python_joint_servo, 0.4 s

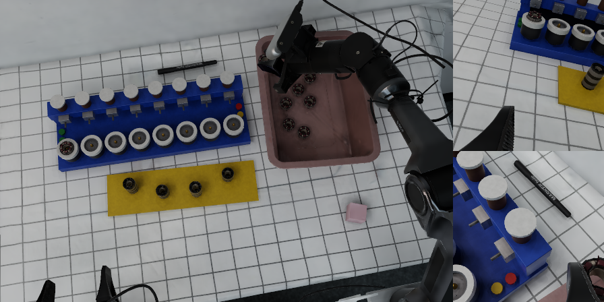R joints 6 119 -96 49 45 -74, 517 -131 152, 46 58 -67, 79 -61 2, 24. L joints -6 0 -1 3 26 -18, 172 288 144, 93 -7 -37, 0 -98 21, 100. Camera 99 40 953, 29 -6 -95, -21 -98 0
right.servo_j([0.104, 2.080, -1.675, 0.857, 0.788, -1.289])
right.gripper.move(0.024)
left.servo_j([-0.105, 0.000, -0.014, 0.058, 0.462, -0.314])
left.gripper.move(0.100)

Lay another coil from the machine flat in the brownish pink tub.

right.servo_j([-0.025, 2.232, -1.603, 1.015, 0.786, -1.627])
right.gripper.move(0.014)
